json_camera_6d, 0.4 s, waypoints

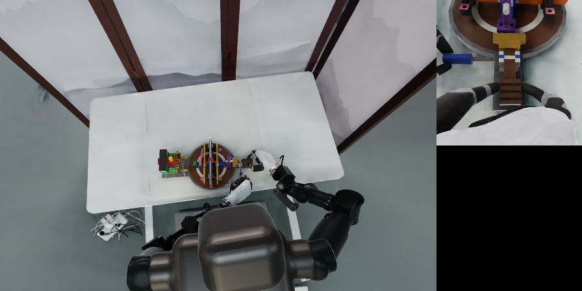R 139 75 1257, -72 27 64, -5 -94 34, 23, tips -30 132 183, -35 171 192, -34 130 137, -57 133 135, -75 133 133. L 105 153 1233, -5 -40 92, 100 -8 2, 13, tips 46 133 179, 52 163 188, 48 129 136, 70 130 131, 89 132 128. Camera 1244, -2 -36 -93
{"right": {"position": [0.139, 0.075, 1.257], "rotation": [-0.693, -0.209, -0.690, -0.053, -0.940, 0.337], "gripper": 0.023, "thumb": [-0.030, 0.132, 0.183], "index": [-0.035, 0.171, 0.192], "middle": [-0.034, 0.130, 0.137], "ring": [-0.057, 0.133, 0.135], "little": [-0.075, 0.133, 0.133]}, "left": {"position": [0.105, 0.153, 1.233], "rotation": [-0.069, -0.914, -0.401, 0.996, -0.083, 0.016], "gripper": 0.013, "thumb": [0.046, 0.133, 0.179], "index": [0.052, 0.163, 0.188], "middle": [0.048, 0.129, 0.136], "ring": [0.070, 0.130, 0.131], "little": [0.089, 0.132, 0.128]}}

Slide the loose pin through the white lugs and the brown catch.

{"right": {"position": [0.139, 0.075, 1.257], "rotation": [-0.693, -0.210, -0.690, -0.052, -0.940, 0.338], "gripper": 0.000, "thumb": [-0.030, 0.131, 0.183], "index": [-0.035, 0.171, 0.191], "middle": [-0.034, 0.130, 0.137], "ring": [-0.057, 0.133, 0.135], "little": [-0.075, 0.133, 0.133]}, "left": {"position": [0.106, 0.147, 1.235], "rotation": [-0.076, -0.916, -0.394, 0.996, -0.091, 0.019], "gripper": 0.000, "thumb": [0.046, 0.133, 0.179], "index": [0.052, 0.163, 0.188], "middle": [0.048, 0.129, 0.136], "ring": [0.069, 0.130, 0.131], "little": [0.089, 0.132, 0.128]}}
